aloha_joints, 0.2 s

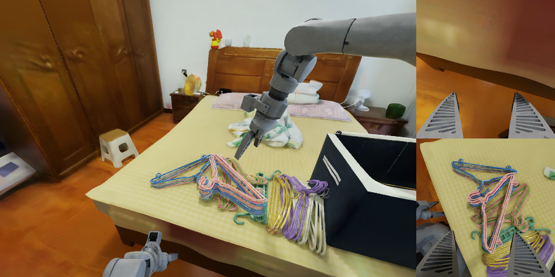R joints 65 -36 -109 -80 97 -73 15, 592 -127 374, 18 21 -96, 70 -71 -3, 119. L joints 68 0 0 -102 0 55 -1, 433 229 -100, 50 -1 -86, -1 -100 0, 119. Base. Camera 42 26 748, 86 0 -50, 1 -100 1
[1.178, 0.001, -0.004, -1.786, 0.008, 0.952, -0.017, 0.99, 1.142, -0.633, -1.907, -1.400, 1.697, -1.282, 0.269, 0.99, 0.000, 0.000, 0.000]

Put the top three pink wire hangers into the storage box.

[1.178, 0.001, -0.004, -1.786, 0.008, 0.952, -0.017, 0.99, 1.142, -0.633, -1.907, -1.400, 1.696, -1.283, 0.269, 0.99, 0.009, 0.003, 0.012]
